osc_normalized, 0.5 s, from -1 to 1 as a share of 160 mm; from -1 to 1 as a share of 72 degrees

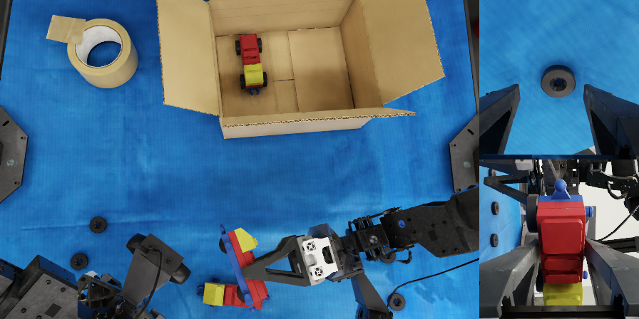R -170 -19 144, -29 96 -1, 0 1 100, 31. L -236 167 30, 0 2 -100, -57 -82 -2, 43. Camera -135 11 681, 21 -2 -98, 1 -100 2

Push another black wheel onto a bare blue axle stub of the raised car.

[-0.004, 0.000, -0.001, 0.000, 0.000, 0.000, 0.28, -0.001, 0.001, -0.080, 0.000, 0.000, 0.000, -0.51]
